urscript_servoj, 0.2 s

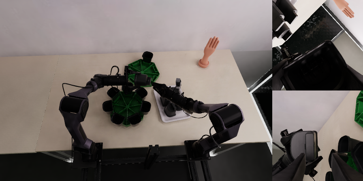R joints 23 94 -26 -34 -58 91, 313 -66 216, 63 77 -11, 13 -24 -96, 37. L joints -15 104 -62 -91 63 -7, 351 29 224, 16 -96 -22, 70 -5 72, 77. Camera -178 41 1010, 50 0 -86, -1 -100 -1
servoj([0.4055, 1.6493, -0.4620, -0.5900, -1.0137, 1.5950]) # right
rq_move(160) # right
servoj([-0.2586, 1.8222, -1.0852, -1.5949, 1.0992, -0.1270]) # left
rq_move(58) # left

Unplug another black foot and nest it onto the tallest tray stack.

servoj([0.4061, 1.6390, -0.4810, -0.5647, -1.0513, 1.5936]) # right
rq_move(158) # right
servoj([-0.2488, 1.8237, -1.0821, -1.6125, 1.1357, -0.1258]) # left
rq_move(94) # left
